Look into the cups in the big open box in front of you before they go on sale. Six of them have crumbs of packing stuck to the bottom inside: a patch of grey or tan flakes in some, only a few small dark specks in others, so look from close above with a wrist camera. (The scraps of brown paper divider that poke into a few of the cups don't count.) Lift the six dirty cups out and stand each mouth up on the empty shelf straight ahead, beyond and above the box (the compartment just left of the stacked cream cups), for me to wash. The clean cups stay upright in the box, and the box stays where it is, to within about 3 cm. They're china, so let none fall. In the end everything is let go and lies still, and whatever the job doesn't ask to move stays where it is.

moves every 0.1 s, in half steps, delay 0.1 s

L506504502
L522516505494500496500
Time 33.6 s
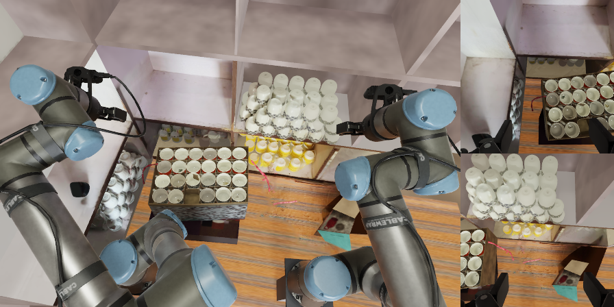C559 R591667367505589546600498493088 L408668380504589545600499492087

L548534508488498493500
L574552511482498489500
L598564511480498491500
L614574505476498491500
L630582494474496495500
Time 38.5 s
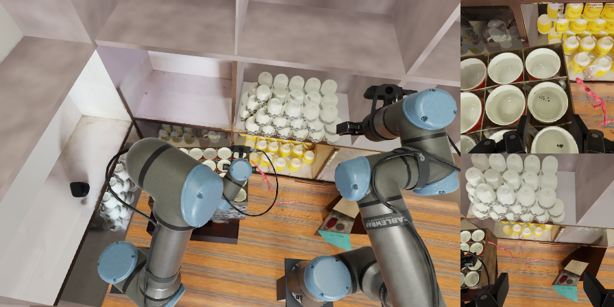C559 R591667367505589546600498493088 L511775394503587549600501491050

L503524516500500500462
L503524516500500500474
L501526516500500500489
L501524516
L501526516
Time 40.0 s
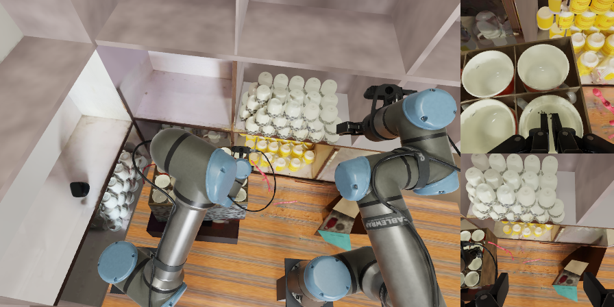C559 R591667367505589546600498493088 L512791403503587549600502491009

L500500502500500500540
L500500502500500500539
L500500502500500500529
L500500502500500500529
L500500500500500500529
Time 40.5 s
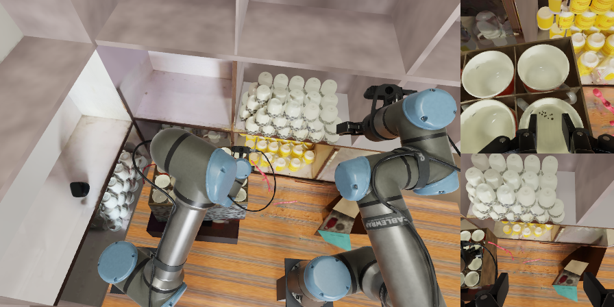C559 R591667367505589546600498493088 L512791403503587549600502491032

L500500500500500500529
L500500500500500500529
L500500500500500500529
L500500500500500500529
L502450502500500500529
L502402506500500500529
L504362508502500498529
L502366508500500498529
L475372511508500496529
L449378518514500497529
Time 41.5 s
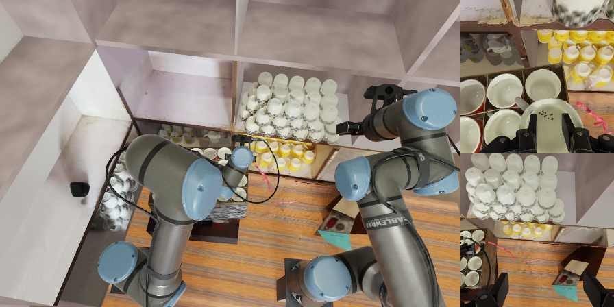C559 R591667367505589546600498493088 L512769405504587549600501491032

L429384519512500497529
L429384519506500498529
L455426510500500500529
L482468503500500500529
L500500498500500500529
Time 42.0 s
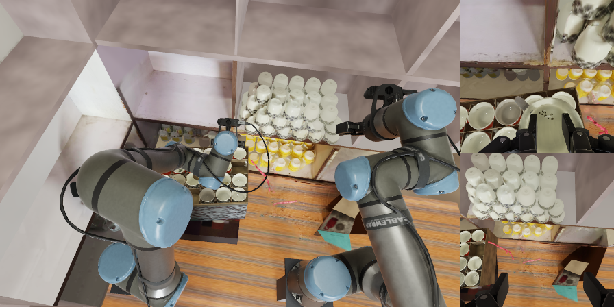C559 R591667367505589546600498493088 L499746408505584554600500491032

L500500500500500500529
L500500500500500500529
L500500500500500500529
L500498500502500500529
L500500500500500500529
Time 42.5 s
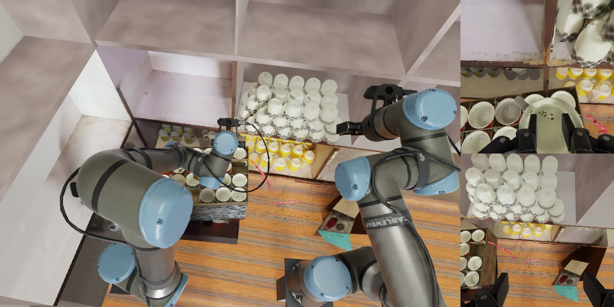C559 R591667367505589546600498493088 L499746408505584554600500491032

L500502498500500500529
L500500500500500500529
L500498502500500500529
L491502524498500500529
L468502587498500500529
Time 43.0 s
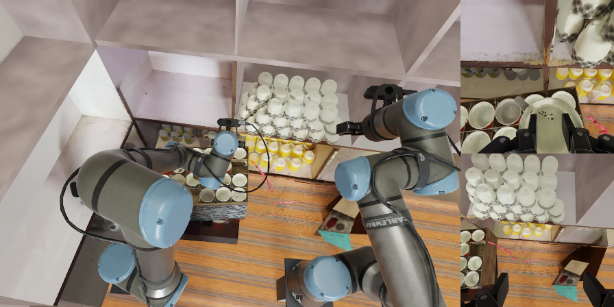C559 R591667367505589546600498493088 L499746408505584554600500491032

L424504673498500500529
L364508746496500502529
L394508673496500500529
L353510685498500500529
L296514705500500498529
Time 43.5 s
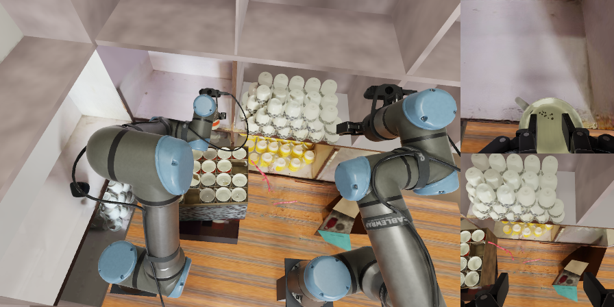C559 R591667367505589546600498493088 L479747446505585552600500491032

L315510684502500500529
L303514651502500500529
L281516636502500500529
L302512619502498500529
L348512573502500500529
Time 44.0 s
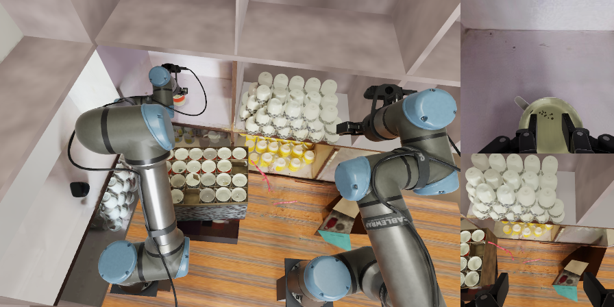C559 R591667367505589546600498493088 L436750482505585553600500491032

L400506543504500500529
L412506536502500500529
L482502507500500500529
L500500500500502500529
L500500500502500500529
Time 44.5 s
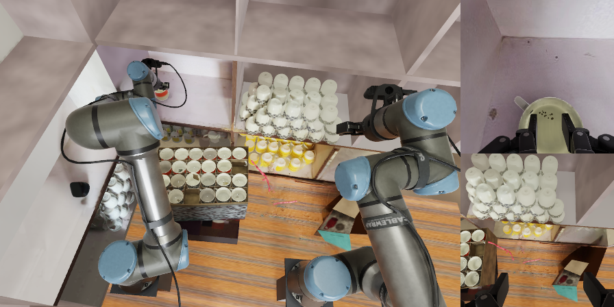C559 R591667367505589546600498493088 L414752493505584554600500491032

L500500500500500500529
L500500500500500500529
L502500500500502500529
L502500502502500500529
L500504500500500500529
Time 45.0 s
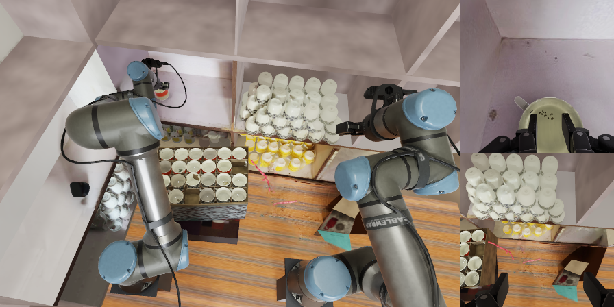C559 R591667367505589546600498493088 L414752493505584554600500491032

L498506500500500500529
L500508500500500500529
L500508500500500500529
L500508500500500500529
L502506498500500500529
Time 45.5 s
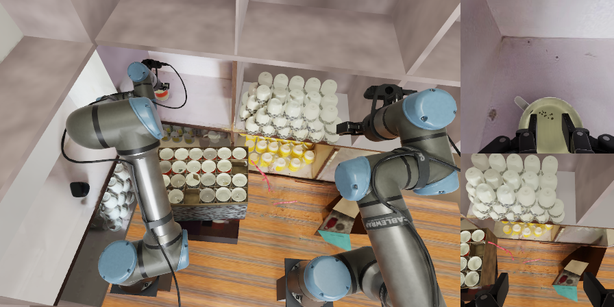C559 R591667367505589546600498493088 L414753493505584554600500491032

L500506500500500500529
L500506500500500500529
L500506500500502500529
L500504500500500500529
L500506500500500500529
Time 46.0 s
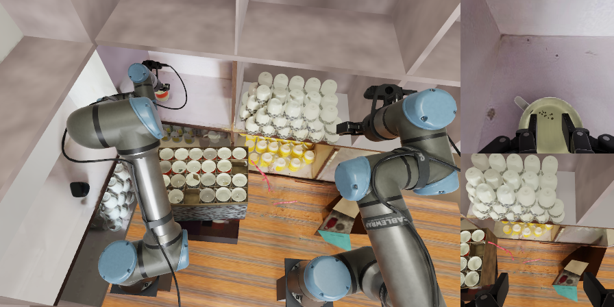C559 R591667367505589546600498493088 L414754493505584554600500491032

L500508500500500500529
L500500500500500500529
L500500500500500500529
L500500500500500500529
L500498500500500500529
L500498500500500500529
L500498500500500500496
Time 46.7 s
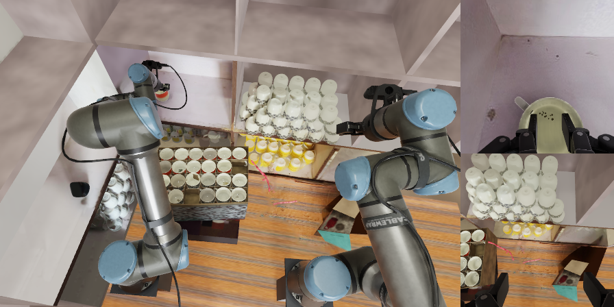C559 R591667367505589546600498493088 L414754493505584555600500491032

hold
hold
hold
L500494500500500500479
L500494498500500500480
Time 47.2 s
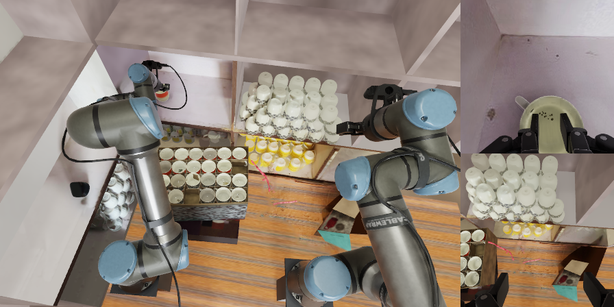C559 R591667367505589546600498493088 L414754493505584554600500491028

L497462476500500500481
L496434456
L509408432500498500500
L523404425500496500500
L520438447
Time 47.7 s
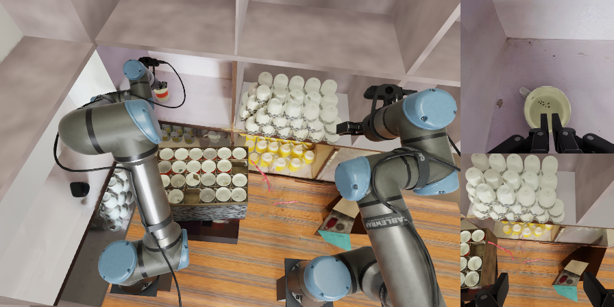C559 R591667367505589546600498493088 L415742485504584554600500492009

L509474476
hold
L500504500
hold
hold
hold
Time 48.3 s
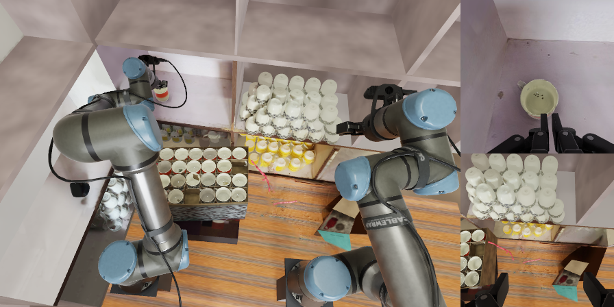C559 R591667367505589546600498493087 L416736480504584555600500493009

hold
L516506495
L561524479498500498500
L624548452494500498500
L684570418492500498500
L726584382492500500500
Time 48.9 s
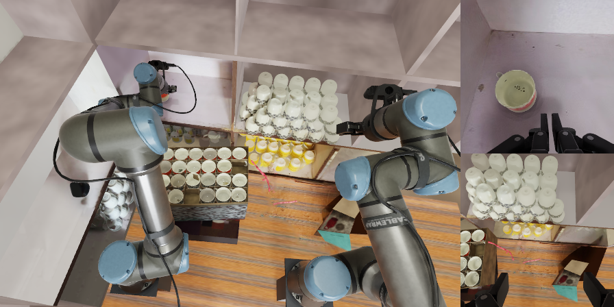C559 R591667367505589546600498493087 L431742474504585553600499493009

L748592341492500500500
L661558387
L656558363494502500500
L664566321496502502500
L646558339
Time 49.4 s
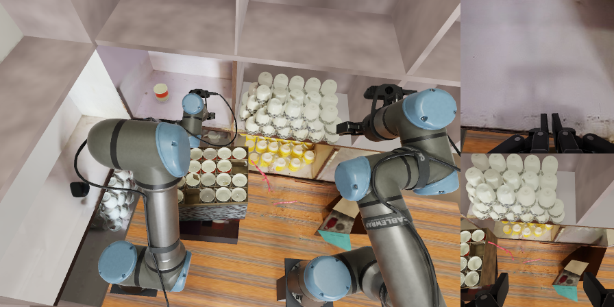C559 R591667367505589546600498493087 L475759444505588548600498493009

L620550331
L611550301498500502500
L598546320
L566532335500500502500
L552530322504502502500
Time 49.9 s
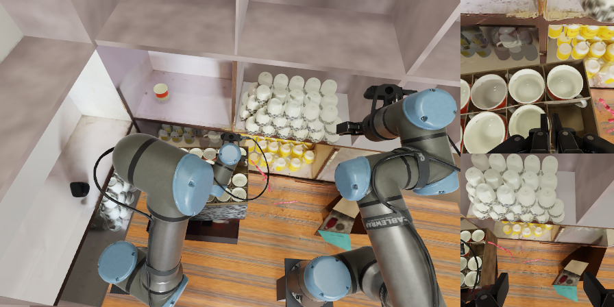C559 R591667367505589546600498493087 L502772403503589546600500493009

L553538270
L524524317506502500500
L508514362
L502506416
L500502464
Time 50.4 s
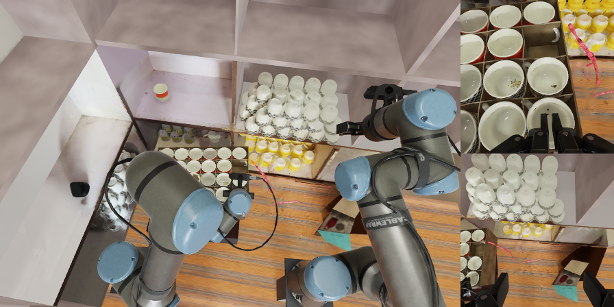C559 R591667367505589546600498493087 L509778363503587549600501491009

L500498492
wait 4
L502510506
L501522512
L501520512
L502520510
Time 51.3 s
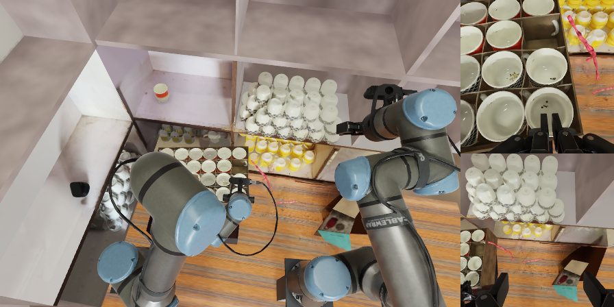C559 R591667367505589546600498493087 L509780362503587549600501492009

L503522512
L503520512
L503520512
L503522512
L501520512
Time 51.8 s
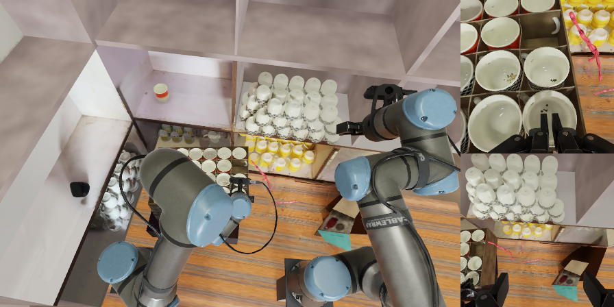C559 R591667367505589546600498493087 L510784364503587549600501491009

L501520512
L501522514
L501520512
L502508506502502500540
L502502502502502500540
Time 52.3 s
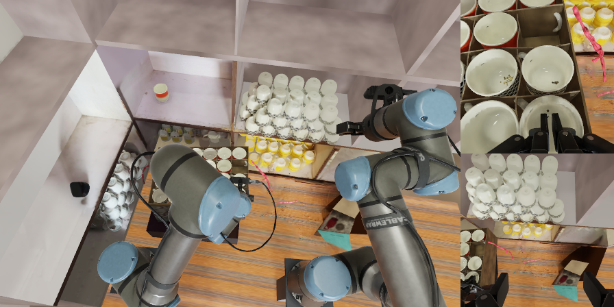C559 R591667367505589546600498493087 L510789366503587549600501491009

L500502500500500502540
L498502500498500502538
L500500500500500500529
L502500500500500500529
L500500500500500500529
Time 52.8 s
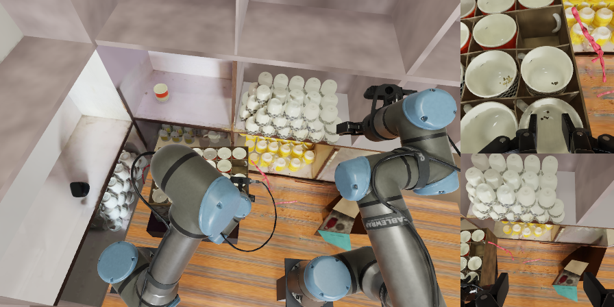C559 R591667367505589546600498493087 L510789367503587549600501491032

L500502500500500500529
L500500500500500500529
L500500500500500500529
L498500500500500500529
L500450504500500500529
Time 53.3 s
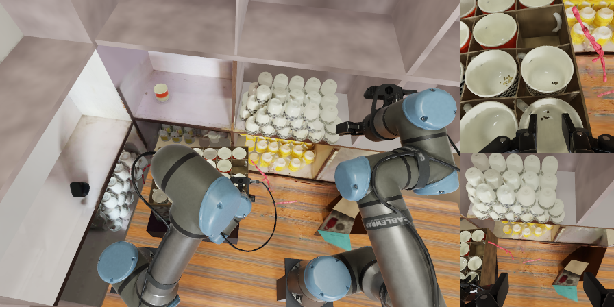C559 R591667367505589546600498493087 L510789367503587549600501491032

L502402506500500500529
L504364508500500500529
L504366508502500498529
L477376527508500496529
L450386544514500495529
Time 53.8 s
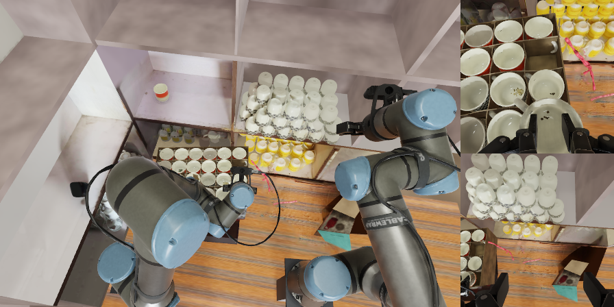C559 R591667367505589546600498493087 L510766368503587549600501491032

L429398553512500497529
L431396553506500498529
L456434534500500500529
L481470515500500500529
L502498500500502500529
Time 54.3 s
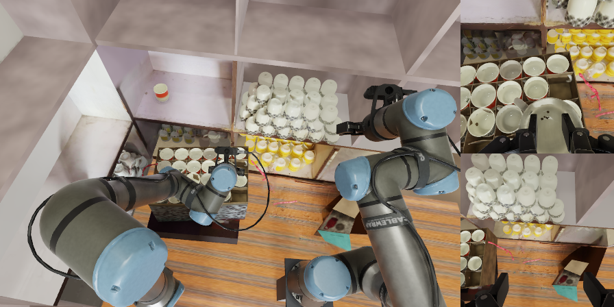C559 R591667367505589546600498493087 L497746378504584554600500492032

L502498500500502500529
L500500502500500500529
L500498502500500500529
L500498502502500498529
L500498500500500500529
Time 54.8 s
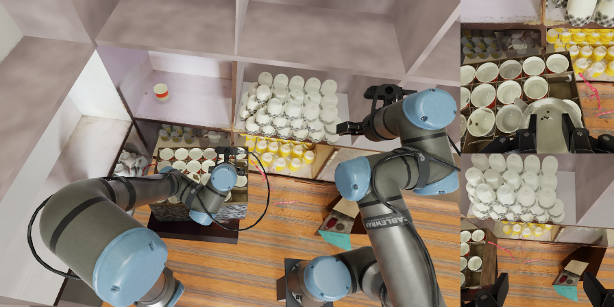C559 R591667367505589546600498493087 L497746378505584554600500491032

L500500500500500500529
L500502500500500500529
L502500500502500498529
L500502498500500500529
L500502498498500500529
